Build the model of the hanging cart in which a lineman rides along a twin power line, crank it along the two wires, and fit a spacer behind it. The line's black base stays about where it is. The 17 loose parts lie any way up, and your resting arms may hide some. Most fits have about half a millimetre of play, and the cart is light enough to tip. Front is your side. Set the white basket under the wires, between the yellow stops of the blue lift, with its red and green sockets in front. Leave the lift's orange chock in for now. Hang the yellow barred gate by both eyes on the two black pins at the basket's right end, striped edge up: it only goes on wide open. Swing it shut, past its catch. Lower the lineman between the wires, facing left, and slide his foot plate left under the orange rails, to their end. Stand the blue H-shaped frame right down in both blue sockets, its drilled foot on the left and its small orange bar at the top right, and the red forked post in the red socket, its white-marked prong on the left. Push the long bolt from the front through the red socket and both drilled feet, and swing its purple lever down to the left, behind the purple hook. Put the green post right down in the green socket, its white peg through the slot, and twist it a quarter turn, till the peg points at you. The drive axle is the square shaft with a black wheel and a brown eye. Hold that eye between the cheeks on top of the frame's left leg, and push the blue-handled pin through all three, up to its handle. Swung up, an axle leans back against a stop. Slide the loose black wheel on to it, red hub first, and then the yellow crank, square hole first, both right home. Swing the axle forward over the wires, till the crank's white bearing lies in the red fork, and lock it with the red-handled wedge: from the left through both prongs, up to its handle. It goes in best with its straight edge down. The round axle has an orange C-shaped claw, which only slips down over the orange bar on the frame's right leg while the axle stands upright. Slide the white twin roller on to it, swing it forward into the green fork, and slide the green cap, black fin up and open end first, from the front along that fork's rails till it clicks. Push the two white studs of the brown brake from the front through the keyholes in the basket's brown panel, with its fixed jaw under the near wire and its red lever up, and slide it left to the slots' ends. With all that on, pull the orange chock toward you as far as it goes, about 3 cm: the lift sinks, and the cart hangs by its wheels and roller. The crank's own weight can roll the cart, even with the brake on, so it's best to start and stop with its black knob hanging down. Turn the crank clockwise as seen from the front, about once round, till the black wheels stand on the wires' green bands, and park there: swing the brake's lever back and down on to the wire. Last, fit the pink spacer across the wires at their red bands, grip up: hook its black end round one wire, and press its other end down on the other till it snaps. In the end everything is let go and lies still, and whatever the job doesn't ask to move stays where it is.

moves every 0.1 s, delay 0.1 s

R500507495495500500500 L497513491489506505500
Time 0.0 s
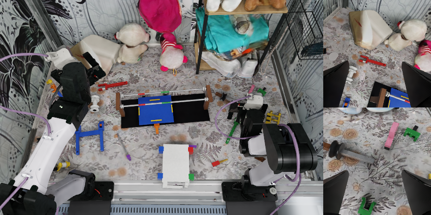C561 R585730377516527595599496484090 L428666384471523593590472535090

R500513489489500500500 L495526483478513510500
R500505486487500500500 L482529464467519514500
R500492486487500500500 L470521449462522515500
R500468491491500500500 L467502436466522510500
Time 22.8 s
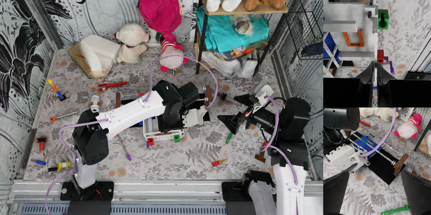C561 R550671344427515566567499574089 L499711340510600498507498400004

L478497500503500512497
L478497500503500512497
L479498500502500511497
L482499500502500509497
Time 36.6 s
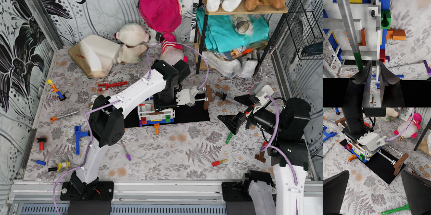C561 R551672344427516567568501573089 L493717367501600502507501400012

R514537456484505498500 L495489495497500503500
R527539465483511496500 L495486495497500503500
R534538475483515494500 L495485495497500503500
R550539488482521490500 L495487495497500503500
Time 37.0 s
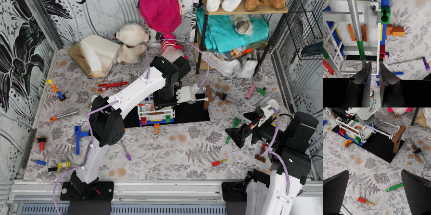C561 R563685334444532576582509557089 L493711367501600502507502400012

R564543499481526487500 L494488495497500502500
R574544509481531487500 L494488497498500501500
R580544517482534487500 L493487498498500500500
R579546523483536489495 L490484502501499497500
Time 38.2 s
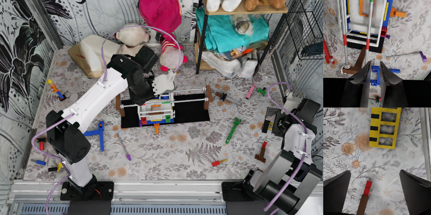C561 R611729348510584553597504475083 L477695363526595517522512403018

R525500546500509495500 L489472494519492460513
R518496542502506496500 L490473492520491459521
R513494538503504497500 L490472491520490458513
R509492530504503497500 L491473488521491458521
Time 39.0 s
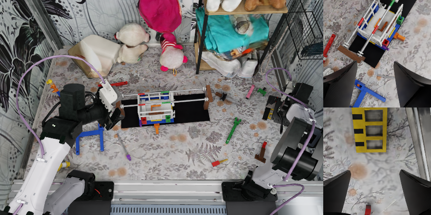C561 R617734361516588545594500466083 L458686351566547559560515421066

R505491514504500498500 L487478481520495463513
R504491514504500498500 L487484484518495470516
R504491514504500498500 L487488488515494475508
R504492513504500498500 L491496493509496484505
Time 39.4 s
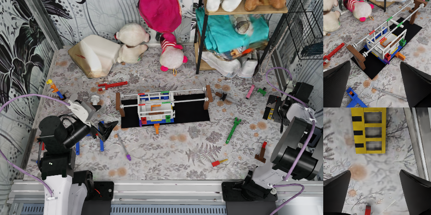C561 R617733362517587546594500466083 L450683346565511575575506435087

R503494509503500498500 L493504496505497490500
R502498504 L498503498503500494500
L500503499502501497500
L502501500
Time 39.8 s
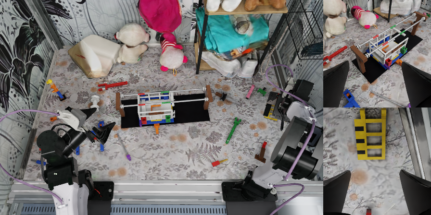C561 R618731365518585549594499466083 L447684345561501579579501439089

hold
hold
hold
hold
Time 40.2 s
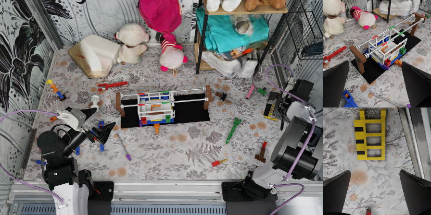C561 R618731365518585549594499466083 L447683345561500579579500439089

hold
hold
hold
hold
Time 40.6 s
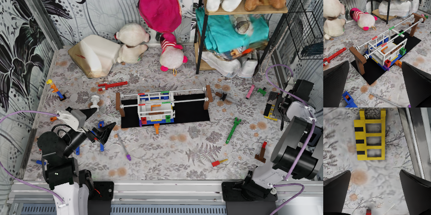C561 R618731365518585549594499466083 L447683345562499578578501438089

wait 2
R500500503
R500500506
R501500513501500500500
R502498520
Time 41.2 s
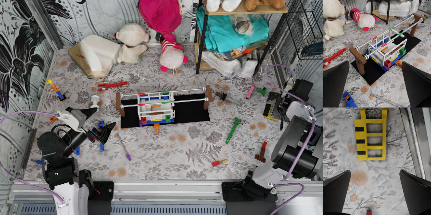C561 R618732365518586548594499466083 L447683345562498578578501438089

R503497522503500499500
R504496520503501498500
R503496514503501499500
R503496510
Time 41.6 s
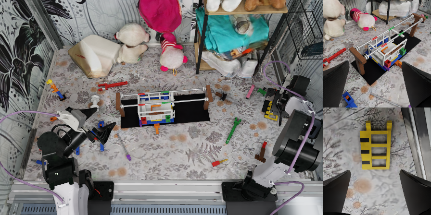C561 R618733370518585549594499467083 L447683345562498578578501438089

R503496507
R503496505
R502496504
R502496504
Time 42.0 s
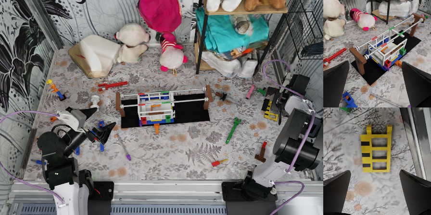C561 R618733372518585549594500466083 L447683345562498578578501438089

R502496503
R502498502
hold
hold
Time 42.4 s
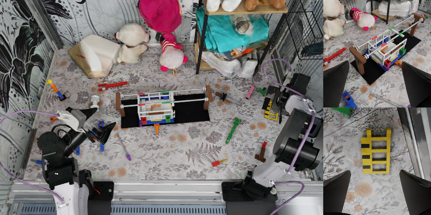C561 R618732373519584550594500466083 L447684345562499578578501438089

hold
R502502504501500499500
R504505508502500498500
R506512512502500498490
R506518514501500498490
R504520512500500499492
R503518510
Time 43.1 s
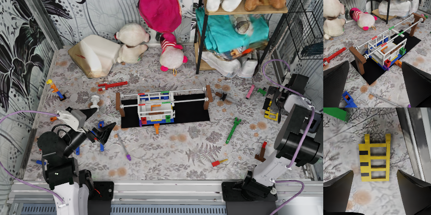C561 R620736375519584550594499466074 L447684345562499578578501438089

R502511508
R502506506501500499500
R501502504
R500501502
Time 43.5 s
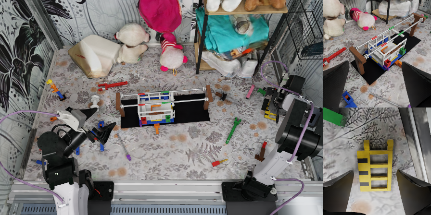C561 R620740377520584550594498466073 L447684345562499578578501438089

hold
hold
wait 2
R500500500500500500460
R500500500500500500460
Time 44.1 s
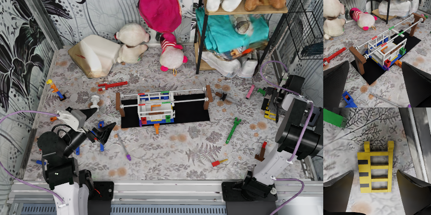C561 R620740378520584550594498466061 L447684345562499578578501438089

R500500500500500500460
R500500500500500500460
R500500500500500500460
R500500500500500500460
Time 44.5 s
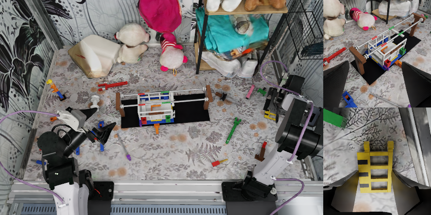C561 R620740378520584550594498466055 L447684345562499578578501438089

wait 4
R499498498
R499496497499500501490
R498489497
R497482497
R498479493
R498477488500499500490
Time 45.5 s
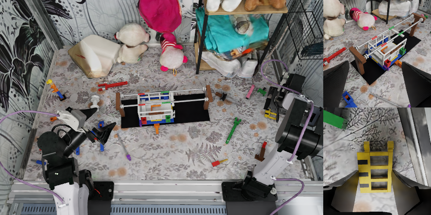C561 R621739378520585549594498466055 L447684345562499578578501438089

R497479482
R497482478501498501490
R494489472
R491498465498497503490
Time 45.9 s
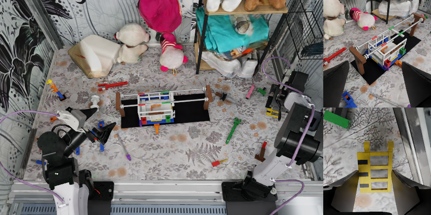C561 R621733377521583552594498466055 L447684345562499578578501438089

R482503454494495506490
R476503449493493509490
R465499439492491513490
R456497430492489516490
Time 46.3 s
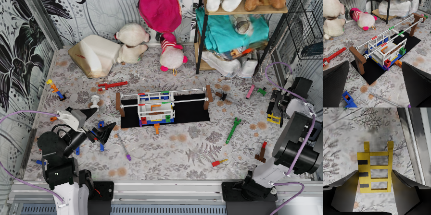C561 R618732368517585550594500467055 L447684345562499578578501438089

R444492424492487519490 L496503505496496503500
R436488422492485522490 L493505511493493507500
R431485426492485523490 L496498517489492516500
R429485430491485525490 L500487522487493524500
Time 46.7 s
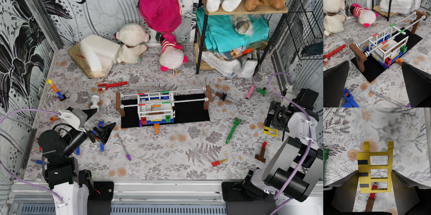C561 R607726350503587549596511475055 L447685346561504579579500439089

R424485434490484526490 L507480525487498535493
R420483436489484528490 L510483526488501542493
R417479442490484529490 L516491523491505549484
R416472449491485530490 L520496519494509553489
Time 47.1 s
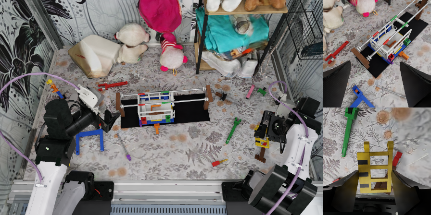C561 R591718336483588545596526485055 L455678353560531574574513434082

R415466464494485530490 L526497512499513556482
R417459477496486530490 L529495509503516556489
R415455489498486530490 L533493503508519555482
R415454495497487531490 L535491501511522554489
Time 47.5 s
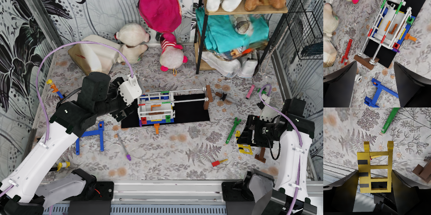C561 R569709328458583537590544502055 L470678356550563559544540420061

R414453502496485531490 L538492496513523552482
R415451510497485531490 L540491493515525550489
R420453521496484530490 L542490488516525546485
R424455527496483528490 L543489485517525543492
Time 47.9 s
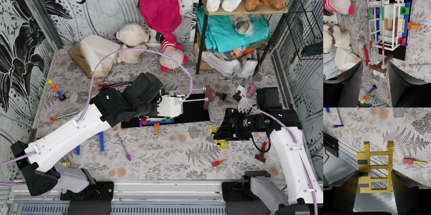C561 R542695330431568523572566520055 L491677352531579553488559420040

R436463537494485524490 L542489484517522535494
R445469542494486519490 L540490484516520529500
R462476545496490515490 L533491486514516523500
R474482545497493511490 L530490487513514519500
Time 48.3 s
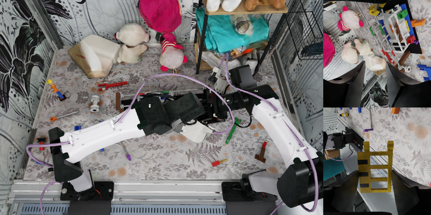C561 R526689343420559510559577523055 L506678345523580556455559433034

R486487532498495508490 L525490489512512515500
R492489520498496506490 L521491490511511514500
R497490506499497506490 L518491493510509512500
R500491497499497505490 L516491496509508511500
